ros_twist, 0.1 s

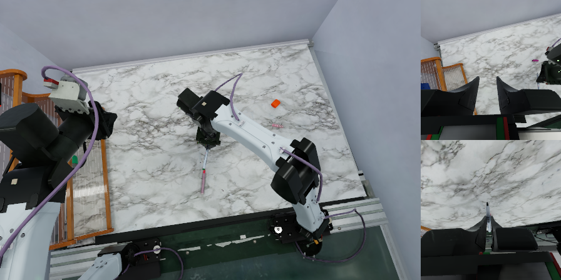R 320 -17 85, 2 -1 -100, -33 -94 0, 11. L 406 252 272, 83 -27 -48, -30 -95 1, 42. Camera 149 -1 766, 27 -4 -96, -16 -99 0

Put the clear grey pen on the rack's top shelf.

right_twist: {linear: {x: -0.001, y: -0.005, z: -0.002}, angular: {x: 0.00, y: 0.00, z: -0.03}}
right_gripper: {position: 0.000}
left_twist: {linear: {x: -0.093, y: -0.078, z: -0.074}, angular: {x: -0.02, y: 0.00, z: -0.02}}
left_gripper: {position: 0.042}
